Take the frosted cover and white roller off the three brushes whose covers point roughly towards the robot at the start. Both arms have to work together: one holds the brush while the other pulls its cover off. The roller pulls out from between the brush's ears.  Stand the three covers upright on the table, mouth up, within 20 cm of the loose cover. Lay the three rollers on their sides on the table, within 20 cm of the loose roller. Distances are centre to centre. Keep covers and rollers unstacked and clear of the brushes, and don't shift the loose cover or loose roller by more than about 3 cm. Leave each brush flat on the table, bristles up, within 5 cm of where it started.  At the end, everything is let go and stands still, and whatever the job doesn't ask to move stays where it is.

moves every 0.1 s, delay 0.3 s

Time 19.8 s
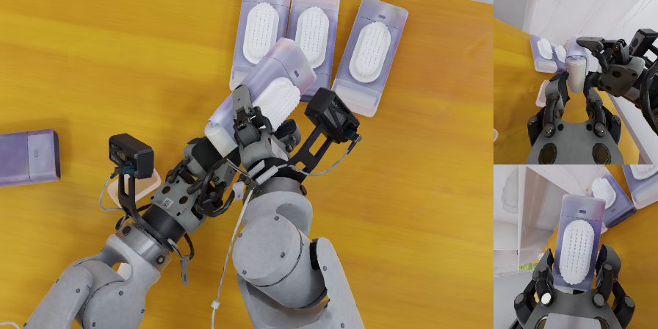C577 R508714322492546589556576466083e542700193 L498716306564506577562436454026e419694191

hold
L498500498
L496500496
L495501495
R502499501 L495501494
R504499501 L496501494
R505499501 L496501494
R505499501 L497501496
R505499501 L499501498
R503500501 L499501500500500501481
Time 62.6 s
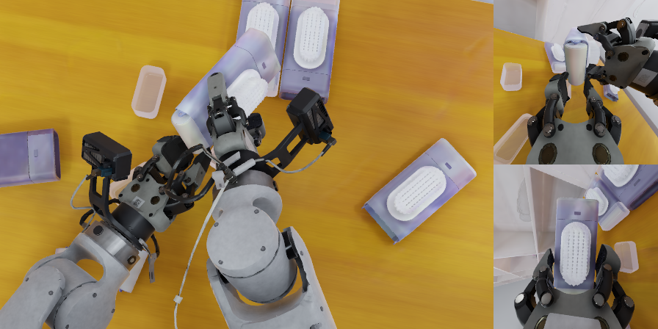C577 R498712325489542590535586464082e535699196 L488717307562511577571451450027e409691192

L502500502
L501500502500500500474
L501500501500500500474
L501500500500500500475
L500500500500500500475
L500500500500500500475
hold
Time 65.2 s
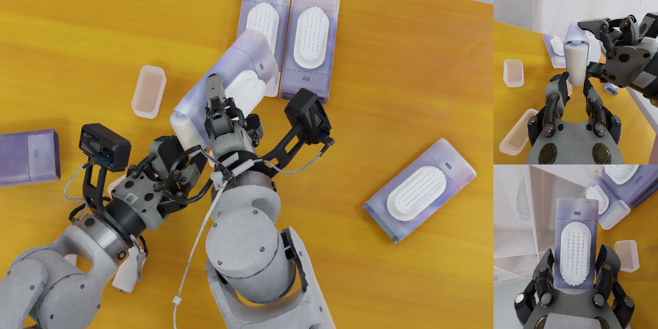C577 R497712325489542590535586464082e535699196 L487717306565522573572452450025e406690193

L497497498492505505490
L496497497491506506490
L496497497492506506490
L496496498492506506490
L497498499495503504490
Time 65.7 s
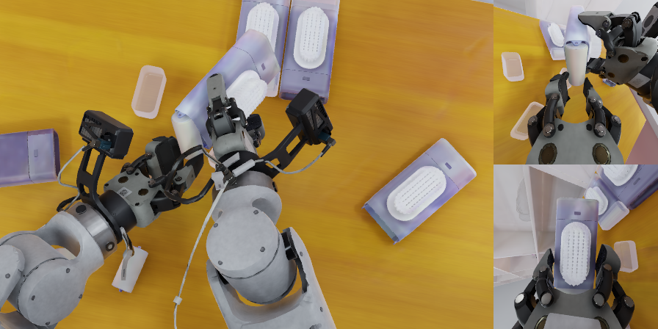C577 R498712325489542590535586464082e535699195 L486716304568536564572451450025e402689197

L499498500
hold
hold
hold
L499500500499500500514
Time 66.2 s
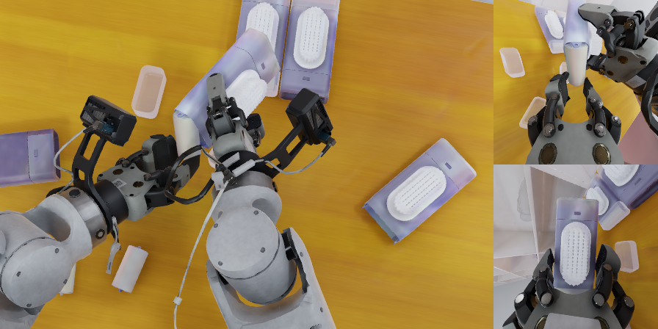C577 R498711325489542590535586464082e535699195 L485715304569545556572452450025e399688201

L499500500500500500509
L499500500500500500507
hold
hold
hold
L502499504
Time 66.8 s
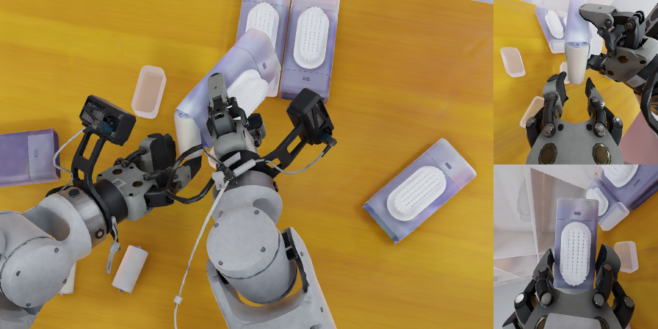C577 R498711325490542590535586464082e535699195 L484715304569545556572452450034e399688202

L505497508
L504497507
L502498503
L501500501500500500467
L501500501500500500467
L501500501500500500475
L500500500500500500475
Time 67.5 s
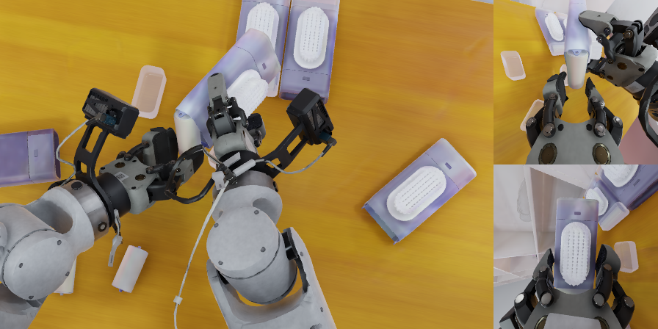C577 R498711325489542590535586464082e535699195 L485714305569546556572452450030e399689204

L500500500500500500475
L499500499498501502490
L497500497495503503490
L496499495493505504490
L496499494492505506490
L496499493491506507490
R502499502 L496499492490507507490
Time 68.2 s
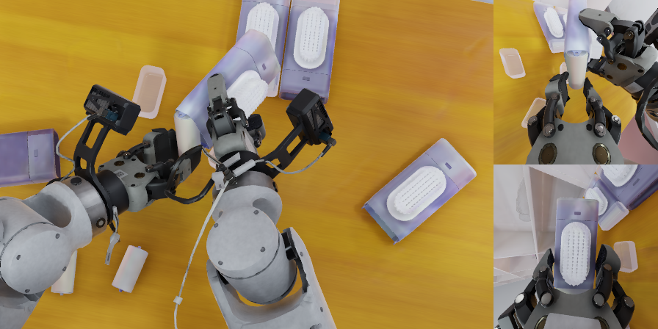C577 R498712324489542590536586464082e536699195 L485714305569550552572451451026e399688206

R502499502 L496500492491507506490
R502498502 L497501492492506505490
R503498502 L497501491492506505490
R503497502 L497502490492506505490
R503497502 L497502489492506505490
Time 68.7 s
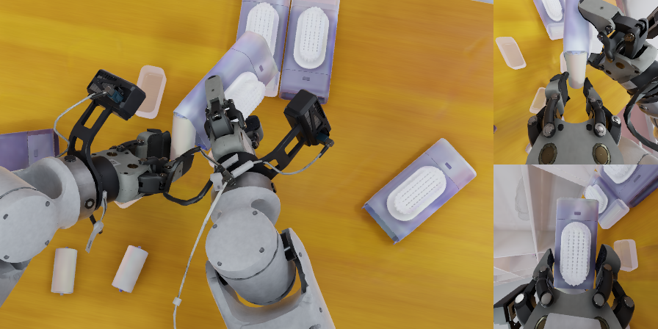C577 R497712324489543590536586464082e535699195 L482713303567565536573452451026e396687216

R504497502 L497503488491506506490
R504497503 L499504490494505504490
R504496503 L501505492496503501490
R501497502 L501503496
hold
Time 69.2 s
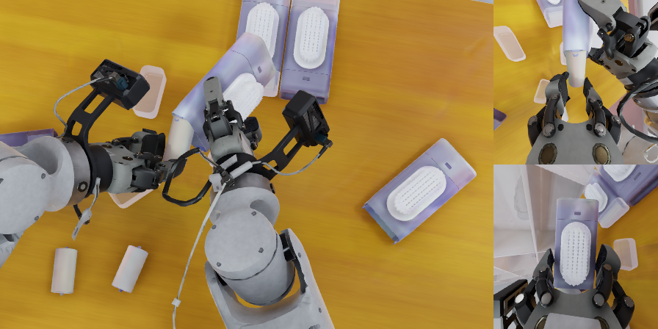C577 R497713324489543590536586463082e535699195 L480712301563573525573453451025e395685223

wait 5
R503501503 L496499494
R505501506 L492499489
R516503510497498494490 L492504479500502505490
R527506513494495487490 L495509473501504509490e482487496
R543506520492493479490 L498512462501506514490e479484499
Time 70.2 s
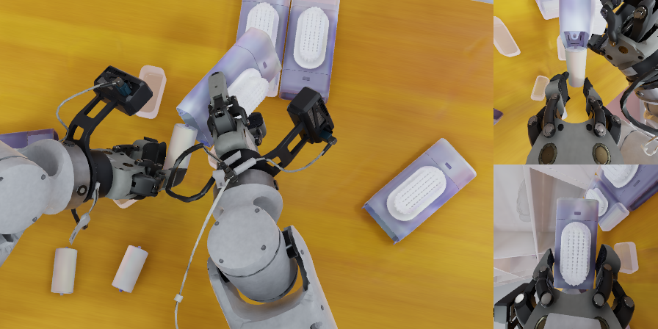C577 R499712325490542590535586464082e537698197 L480713298564574521573452451025e394684223

R550506524491491474490 L497516455500507517490
R557505527491490472490 L498516448500508518490
R559506527491490471490 L497516446500509518490
R561506527491491470490e540468541 L499516444499510518490e490486518
R560506527490491471490e530465537 L499516446500509519490e496489525
